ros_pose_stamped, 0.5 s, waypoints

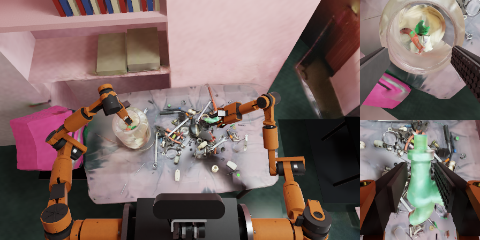R 533 -147 271, 15 52 -84, 99 -5 15, 33. L 514 280 347, 14 -1 -99, -75 -66 -10, 71. Camera -29 22 1453, 43 0 -90, 0 -100 0
right_pose: {position: {x: 0.5335, y: -0.1473, z: 0.2707}, orientation: {x: -0.680, y: -0.676, z: -0.246, w: 0.138}}
right_gripper: {position: 0.0332}
left_pose: {position: {x: 0.5137, y: 0.2799, z: 0.3465}, orientation: {x: -0.908, y: 0.412, z: -0.067, w: 0.025}}
left_gripper: {position: 0.0706}

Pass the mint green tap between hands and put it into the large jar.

right_pose: {position: {x: 0.5090, y: -0.0305, z: 0.3461}, orientation: {x: -0.701, y: -0.589, z: -0.308, w: 0.261}}
right_gripper: {position: 0.0000}
left_pose: {position: {x: 0.5130, y: 0.2805, z: 0.3439}, orientation: {x: -0.908, y: 0.412, z: -0.065, w: 0.027}}
left_gripper: {position: 0.0726}
